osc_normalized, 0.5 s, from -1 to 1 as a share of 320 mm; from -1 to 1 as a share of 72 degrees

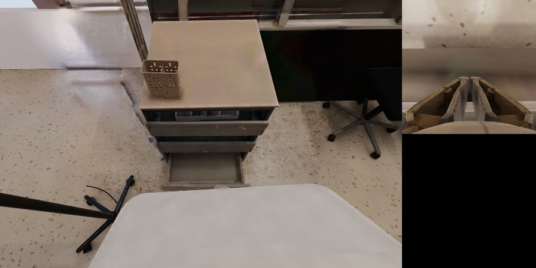R 424 -111 129, 36 -1 -93, 4 100 1, 0. Camera 171 29 1454, 46 -3 -89, -6 -100 0

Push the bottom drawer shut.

[0.200, -0.008, -0.001, -0.008, -0.086, 0.001, 1.00]
